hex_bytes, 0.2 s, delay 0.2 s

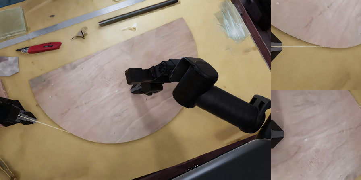R 0 800 210, -55 83 -10, -20 -2 98, 0. L -366 766 95, 45 88 -16, -30 -2 -95, 2. Camera 822, 0 97 25, 100 0 0

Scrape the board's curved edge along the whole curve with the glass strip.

800800800800800800FFF8048057FC800800800FFF
